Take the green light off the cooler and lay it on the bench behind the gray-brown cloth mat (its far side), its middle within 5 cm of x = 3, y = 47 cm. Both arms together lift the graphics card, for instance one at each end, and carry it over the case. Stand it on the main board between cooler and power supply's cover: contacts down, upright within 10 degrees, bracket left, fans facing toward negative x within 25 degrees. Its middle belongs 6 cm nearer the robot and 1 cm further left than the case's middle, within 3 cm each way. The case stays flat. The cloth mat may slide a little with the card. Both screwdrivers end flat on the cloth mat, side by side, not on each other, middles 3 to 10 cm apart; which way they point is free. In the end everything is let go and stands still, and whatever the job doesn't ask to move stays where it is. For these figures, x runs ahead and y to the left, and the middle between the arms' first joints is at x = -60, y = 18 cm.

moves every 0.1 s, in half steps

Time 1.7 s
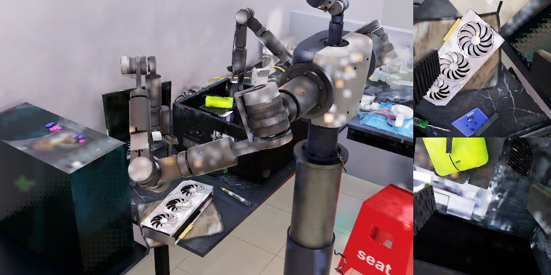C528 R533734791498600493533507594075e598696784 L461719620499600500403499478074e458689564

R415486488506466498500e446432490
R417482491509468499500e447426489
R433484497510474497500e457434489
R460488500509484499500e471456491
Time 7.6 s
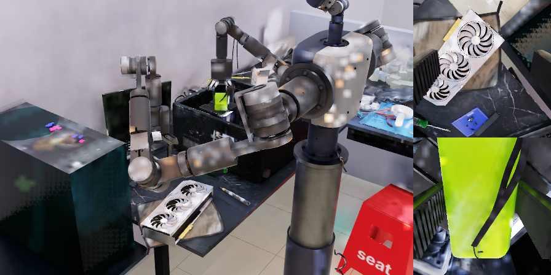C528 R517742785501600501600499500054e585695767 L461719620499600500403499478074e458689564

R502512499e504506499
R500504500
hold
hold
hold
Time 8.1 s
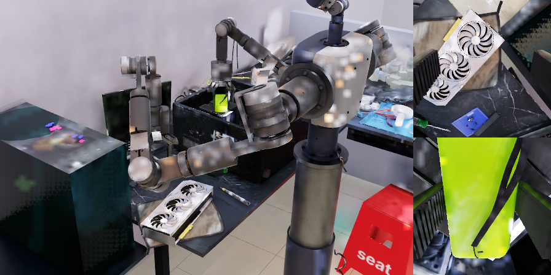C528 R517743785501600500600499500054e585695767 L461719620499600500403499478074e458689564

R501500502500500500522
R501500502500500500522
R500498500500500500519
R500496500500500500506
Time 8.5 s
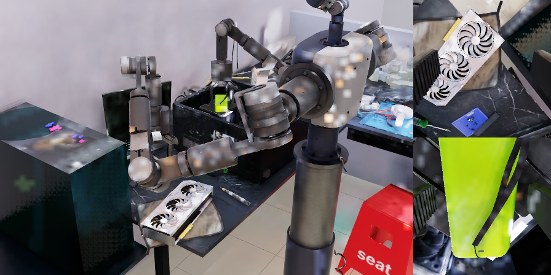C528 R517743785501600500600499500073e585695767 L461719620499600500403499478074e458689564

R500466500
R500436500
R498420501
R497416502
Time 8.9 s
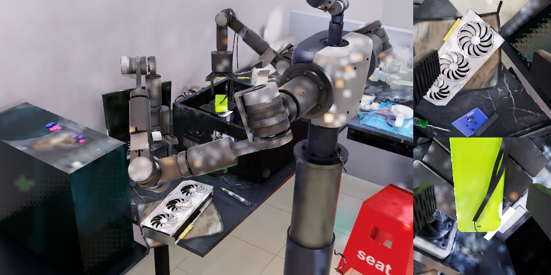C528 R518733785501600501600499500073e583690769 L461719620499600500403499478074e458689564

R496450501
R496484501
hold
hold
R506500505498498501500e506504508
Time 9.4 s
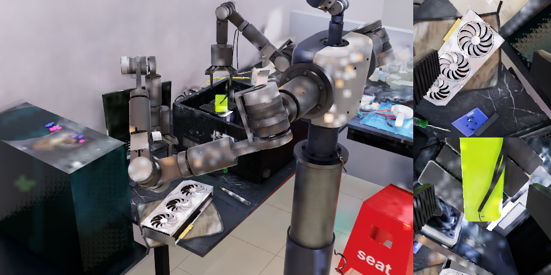C528 R517726785500600501600500500073e582686770 L461719620499600500403499478074e458689564

R523502518495488504500e522512526
R546504533494476505500e544524550
R573504549495468506500e568532569
R596504556498458507500e588538579
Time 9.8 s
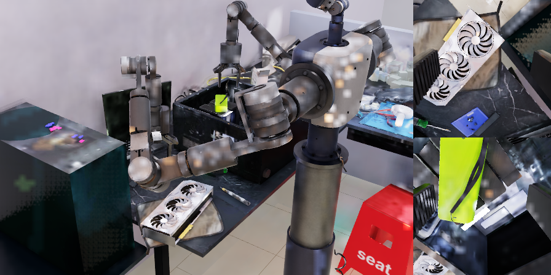C528 R527725791495600495597506523073e592691780 L461719620499600500403499478074e458689564

R619506554499450506500e604536585
R635508545501446502500e616532584
R644508538504444499500e619522574
R642506528505446496500e613514563
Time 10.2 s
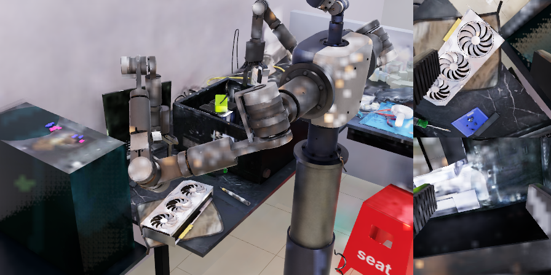C528 R555726797496600493577508563073e614696796 L461719620499600500403499478074e458689564

R629506520504452492500e599504551
R604506513504462492500e579500537
R565504507504478495500e550500521
R526502506500494497500e519498509
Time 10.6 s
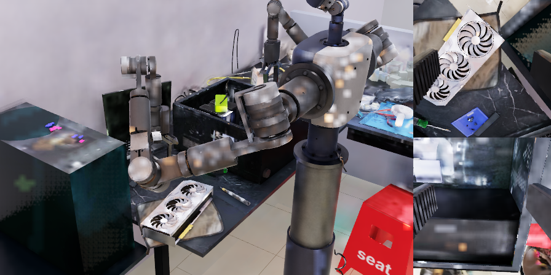C528 R573726799502600495561503580073e628697803 L461719620499600500403499478074e458689564

R505500504
hold
hold
hold
L501502504e501500502
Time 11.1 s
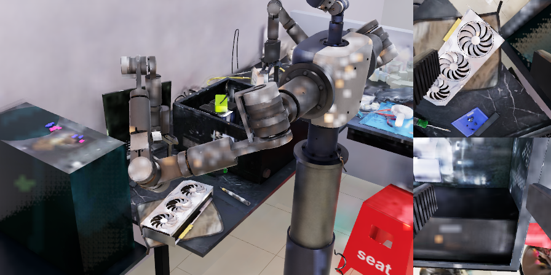C528 R573726799502600494560503580073e629697803 L461719621499600500402499478074e458689564

L507504517503498498500e499500506
L516506535505494494500e498500511
L524510549506492491500e499498518
L533514565509490489500e498498524
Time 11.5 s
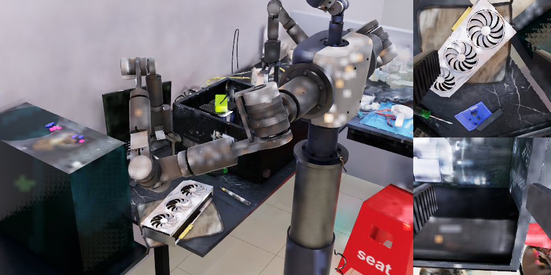C528 R573726799502600494560503580073e629697803 L465721629504600504404505472074e458689566

L541514579509488486500e500498530
L550516589509484481500e499496536
L562516601509480479500e500496540
L571514607510478476500e500496544
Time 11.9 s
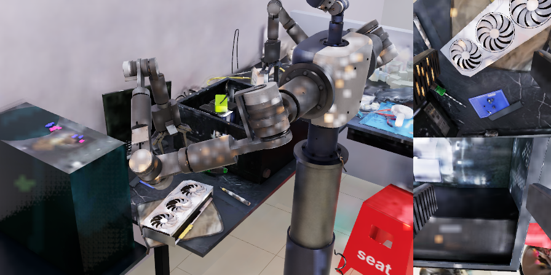C528 R573726799502600494560503580073e629697803 L477725650518597514411522459074e458688574

L580512613507474472500e503496548
L585510616505470469500e502494550
L589506621502466466500e505492554
L591504622500462463500e507492554
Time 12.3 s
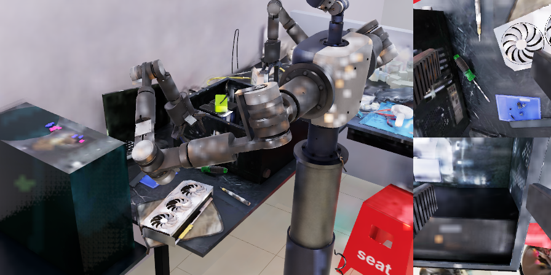C528 R573726799502600494560503580073e629697803 L495726676536590525434544439074e459687584

L592504623497460462500e509492556
L587502622494458462500e511492559
L582500623492456461500e514490559
L576502625488454459500e515488561
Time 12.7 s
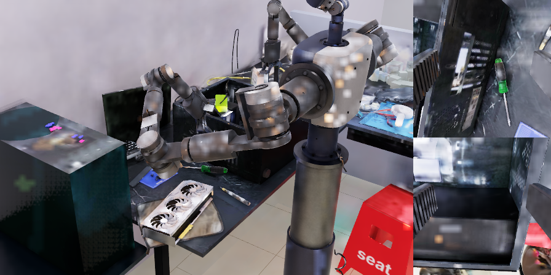C528 R573726799502600494560503580073e629697803 L514726704551577538475555420074e461685596

L568502624486452461500e516488560
L554506621484450462500e520490557
L545506619484450462500e520490555
L533510617484450462500e522488553
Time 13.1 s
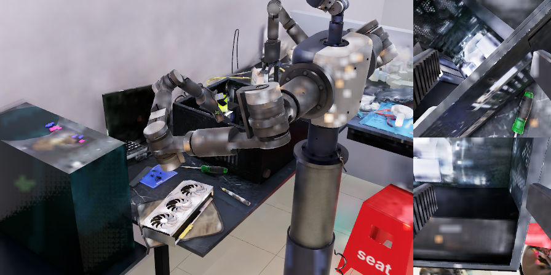C528 R573726799502600494560503580073e629697803 L524726732556565552526545415074e465683608

L521512611484452465500e522488551
L510516605485452469500e524488549
L502514600488454469500e523490545
L493514592489456471500e523490542
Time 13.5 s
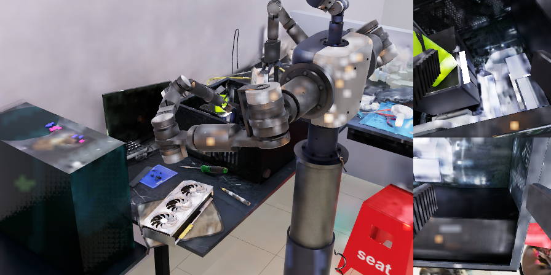C528 R573726799502600494560503580073e629697803 L525728755549557566566524429074e470681618

L484516583491458474500e523490538
L481512573493462478500e522492533
L477512564495466479500e520492530
L479508555497472482500e517492527
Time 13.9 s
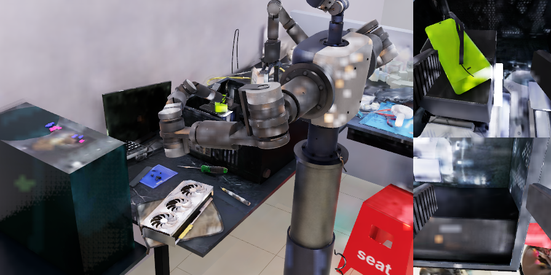C528 R573726799502600494560503580073e629697803 L520730771539552576587507451074e474679625

L479508543498476487500e517494523
L482504533499480491500e512496516
L488504524500486493500e509496513
L493500515499494496500e506498508
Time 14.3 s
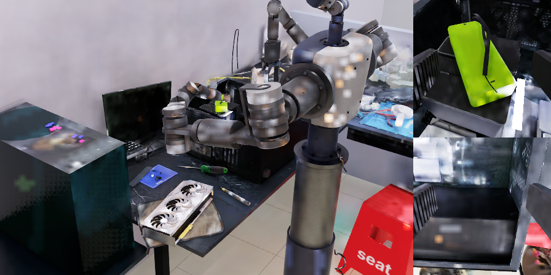C528 R573726799502600494560503580073e629697803 L516731777532550580593500463074e476678628

L498502504e502500503
hold
hold
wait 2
L504522509500498500500e512516506
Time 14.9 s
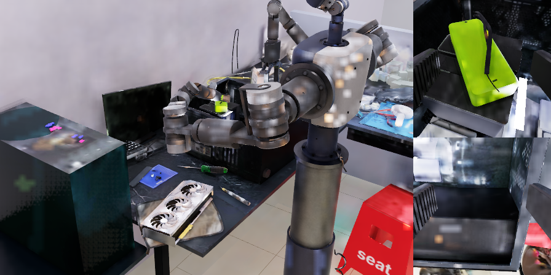C528 R573726799502600494560503580073e629697803 L516732778531551580593500464074e478679629

L515562521500496500500e537546517
L523570521500496500500e543552518
L519540509e523528508
L507512500
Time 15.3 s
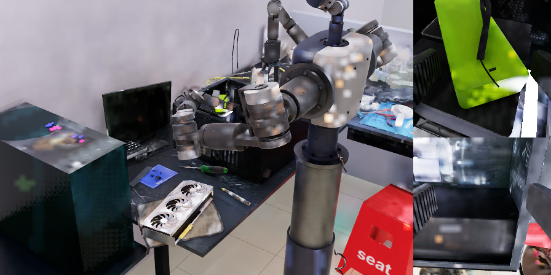C528 R573726799502600494560503580073e629697803 L519742781530551581594500465074e483686632

L500500500
hold
hold
L500500500500500500462
L500500500500500500462
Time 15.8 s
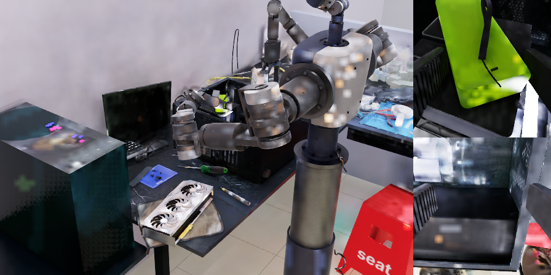C528 R573726799502600494560503580073e629697803 L519742781530551581594500466060e483686632

L500500500500500500473
L500500500500500500481
L500500500500500500481
L500500500500500500481
L497466492
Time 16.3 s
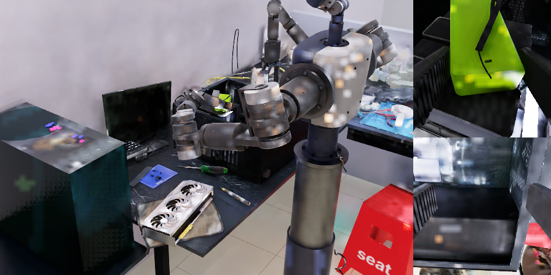C528 R573726799502600494560503580073e629697803 L519741781530551581594500465057e482684631

L494430485
L485414466
L474414447
L457414445510492493490
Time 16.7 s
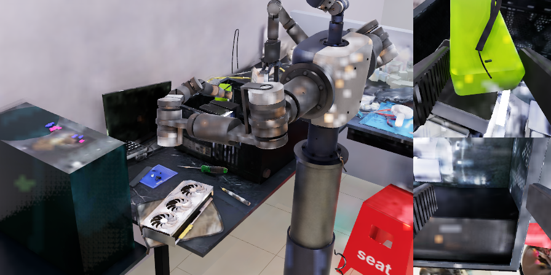C528 R573726799502600494560503580073e629697803 L517723773530549582594498466057e471670625

L443412450519484486490
L442418448520480483490
L444420447520480483490
L465454469511490492490
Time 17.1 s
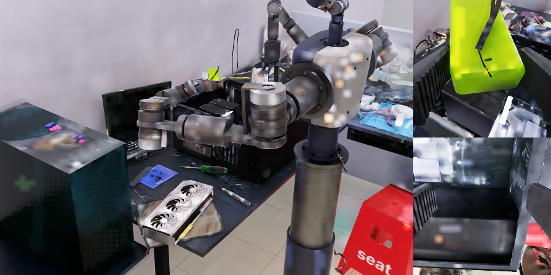C528 R573726799502600494560503580073e629697803 L506707763523534591597491479057e460664610

L487492489
hold
hold
L486506498502496499490e498508494
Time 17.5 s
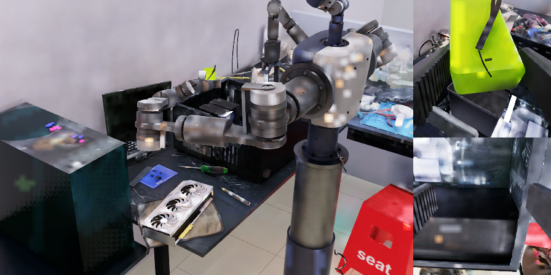C528 R573726799502600494560503580073e629697803 L505707762523533592597490479057e459664608

L450526489504486495490e494532475
L400558472506474491490e491564447
L353604444504462485490e494594420
L318646410501450487490e501606400
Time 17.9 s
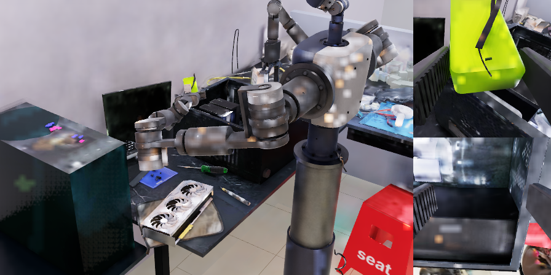C528 R573726799502600494560503580073e629697803 L481720755503527596599485501057e459677596

L299684367492442493490e511608383
L302716318482440496490e522602370
L393636380488466497490e517556421
L410636363483466497490e522548425
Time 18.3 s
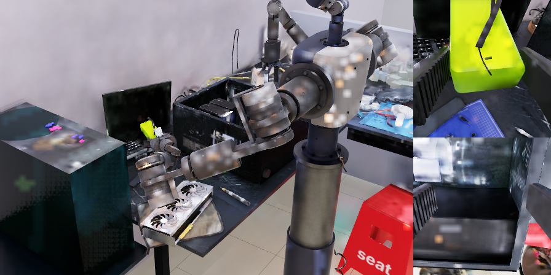C528 R573726799502600494560503580073e629697803 L447754726470535589592485537057e462695575

L377674298474454504490e533556399
L429628356480472500490e522534429
L452602367481476501490e520524443
L444604345478472507490e524524438
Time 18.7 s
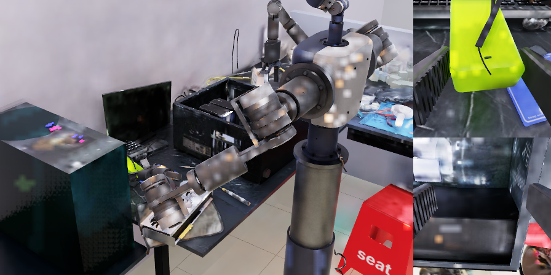C528 R573726799502600494560503580073e629697803 L430779694449546572580496559056e466702561

L468586378481482501490e521518450
L492534451493494500490e509506479
L497506490
hold
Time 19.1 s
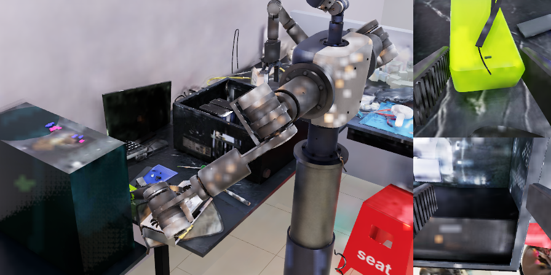C528 R573726799502600494560503580073e629697803 L426788681444551566577501564056e469704555

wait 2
L500508500e502502503
L500524500e508510507
L500526500e508512507
L502516499e505508504
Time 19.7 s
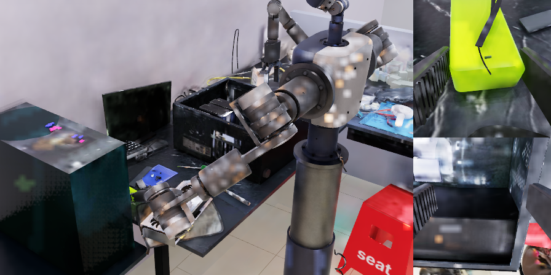C528 R573726799502600494560503580073e629697803 L426791681444550566577501564056e469705556

hold
hold
hold
hold
L501498502500500500520
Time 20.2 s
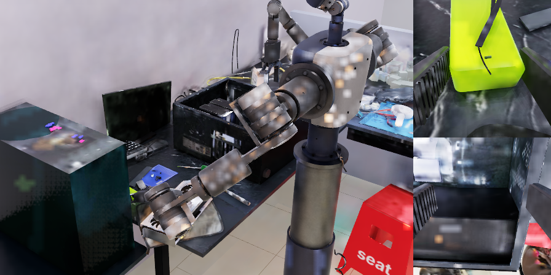C528 R573726799502600494560503580073e629697803 L426792681444550566577501564057e470705556

L501498502500500500520
L500498500500500500517
L500496500500500500506
L500458497
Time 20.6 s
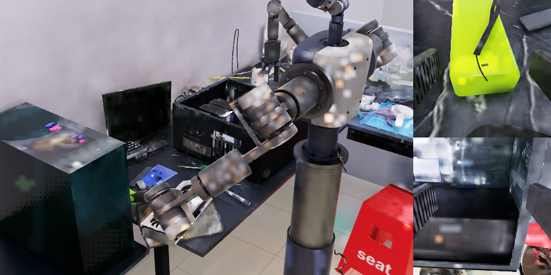C528 R573726799502600494560503580073e629697803 L427790682445550566577500564073e469704555

L505420496
L508398487
L513392481
L517394475
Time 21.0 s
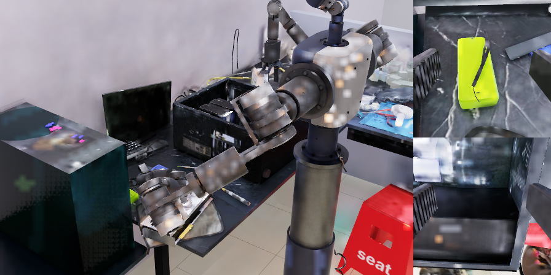C528 R573726799502600494560503580073e629697803 L430770679445550566577500564073e465696549

L520396470
L510440480
L501482494
hold
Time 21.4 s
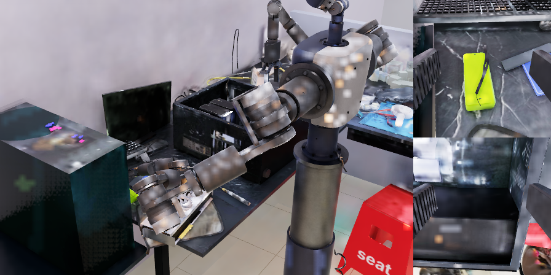C528 R573726799502600494560503580073e629697803 L432759677444550567577500564073e464691544

hold
L494514502499498498500e501506509
L480550510499492498500e504526532
L467584516500484500500e511548556
L476602525500484500500e518560571
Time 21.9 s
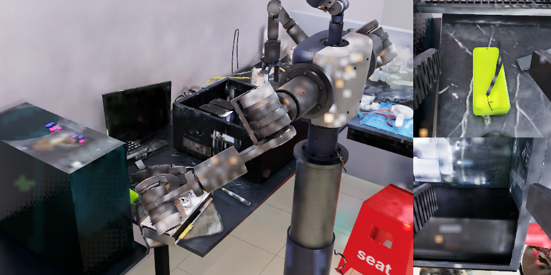C528 R573726799502600494560503580073e629697803 L425770678439550561571500571073e465696551

L487592527500488500500e521556566
L496560518498492501500e517538544
L504526509e510518520
L504506505
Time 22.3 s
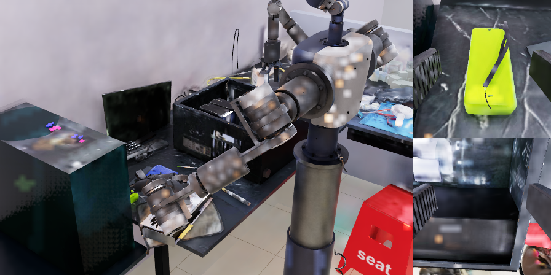C528 R573726799502600494560503580073e629697803 L424781681435550558567500574073e468703559

hold
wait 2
L495522506e505508511
L483562515e515524531
L483570515e518528534
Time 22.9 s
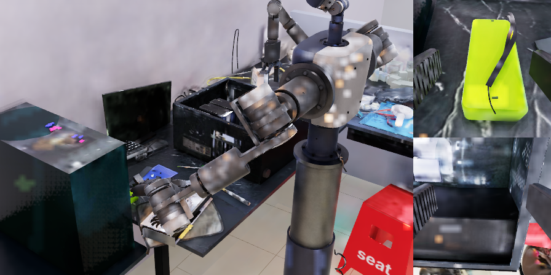C528 R573726799502600494560503580073e629697803 L421788683435549558567500575073e469706562

L496536508e509516519
L502508503
hold
hold
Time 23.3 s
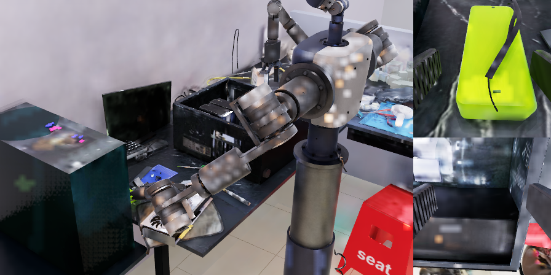C528 R573726799502600494560503580073e629697803 L420791683435550558567500575073e470707564

hold
L500500500500500500463
L500500500500500500463
L500500500500500500473
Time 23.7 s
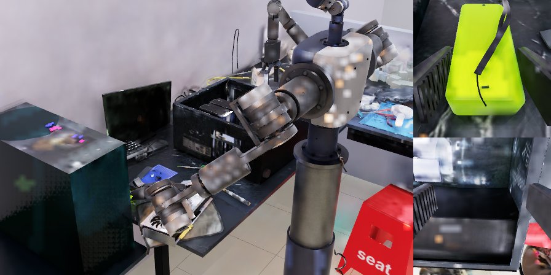C528 R573726799502600494560503580073e629697803 L421791683435550558567501574053e470707564

L500500500500500500484
L500500500500500500484
L500500500500500500484
L506492501
L511484502
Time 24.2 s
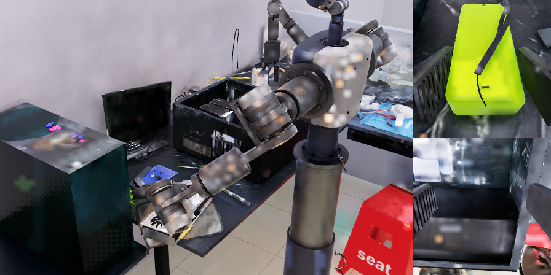C528 R573726799502600494560503580073e629697803 L422791683436550558567500574053e470707564

L512490503
L510498503
L507500502
L507500502
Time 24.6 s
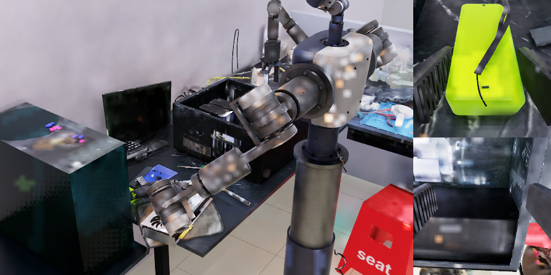C528 R573726799502600494560503580073e629697803 L424790684435550558567501574053e470707564

L506502501
L506502501
L506500501
L507500502
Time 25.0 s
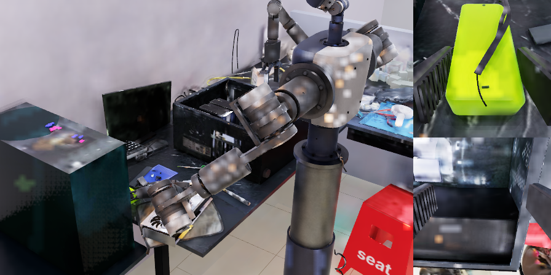C528 R573726799502600494560503580073e629697803 L424790683435550558567501574053e470708564

L506500501
L506502501
L504502502
L503502500
